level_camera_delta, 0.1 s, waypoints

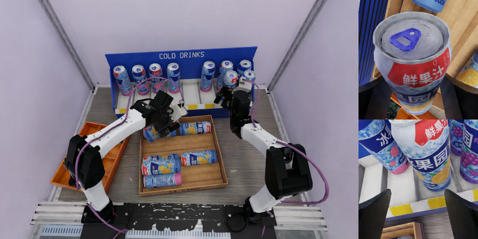R 215 679 593, 1 20 98, 96 28 -7, 79. L -86 744 454, 28 88 38, 47 22 -86, 64. Camera 892, -1 83 56, 100 2 0

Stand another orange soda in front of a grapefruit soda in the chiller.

R480540470472513524501 L470420550525475470459
